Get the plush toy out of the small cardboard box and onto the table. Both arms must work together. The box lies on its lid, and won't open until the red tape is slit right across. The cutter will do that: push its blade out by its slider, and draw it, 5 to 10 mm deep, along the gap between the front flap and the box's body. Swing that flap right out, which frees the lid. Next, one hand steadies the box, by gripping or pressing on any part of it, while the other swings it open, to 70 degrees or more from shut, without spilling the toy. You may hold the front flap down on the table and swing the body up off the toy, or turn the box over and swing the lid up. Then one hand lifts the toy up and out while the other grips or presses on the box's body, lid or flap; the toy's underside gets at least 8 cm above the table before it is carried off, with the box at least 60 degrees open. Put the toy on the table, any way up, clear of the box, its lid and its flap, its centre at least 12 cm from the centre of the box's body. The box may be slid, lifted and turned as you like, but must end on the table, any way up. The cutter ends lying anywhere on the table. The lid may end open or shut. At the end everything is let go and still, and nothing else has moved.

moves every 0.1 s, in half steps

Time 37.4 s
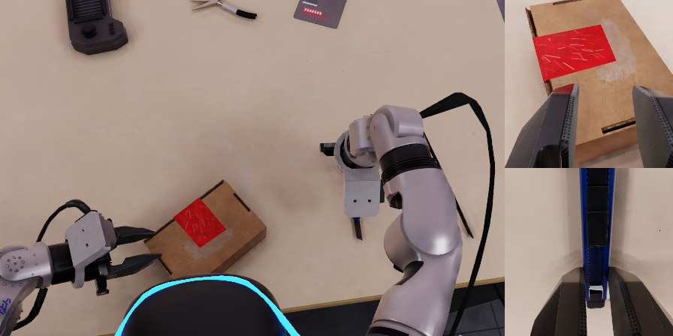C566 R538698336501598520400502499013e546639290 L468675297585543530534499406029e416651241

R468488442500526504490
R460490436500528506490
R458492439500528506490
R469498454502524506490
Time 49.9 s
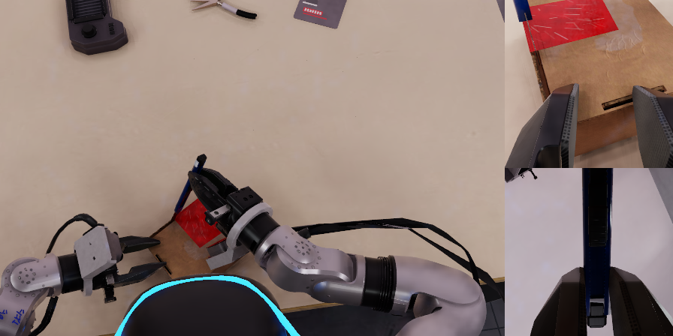C566 R480659319431510572435447445013e557657276 L468684297586540531533502406029e419657239

R523500521 L497518492492500503500
R525502522 L496518492492500504500
R525502522 L496518492492498504500
R525498520 L496518494492498504500
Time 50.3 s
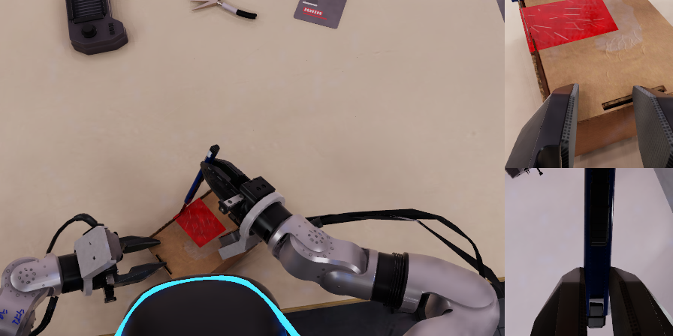C566 R484659322431510572435447446013e559654275 L468684297586540531533502406029e419657239

R525500520 L496518492492498504500
R525500522 L496518492492500504500
R515500513 L497518492492500504500
R517502515 L496518492492500504500
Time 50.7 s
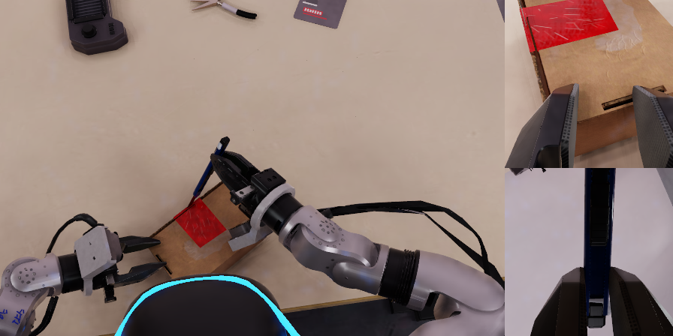C566 R487659325431510571436446445013e561652274 L468684297586540531533502406029e419657239

R519502515 L496518492492498504500
R519502517 L496518492492498504500
R511500509 L496518492492498504500
R513500511 L496518492492500504500
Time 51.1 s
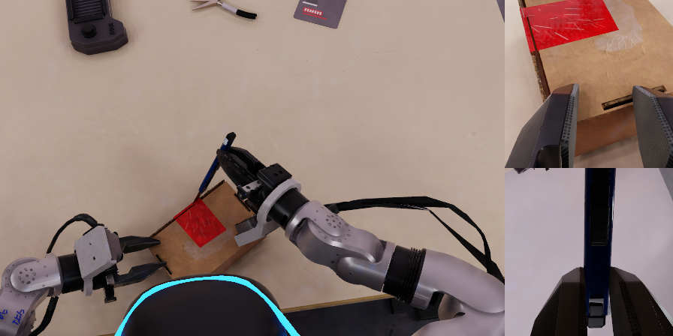C566 R489659327431510571436446445013e562651274 L468684297586540531533502406029e419657239

R517500515 L496518492492500504500
R519500517 L496518492492500504500
R515500513 L496518492492498504500
R506498506 L496518492492498504500
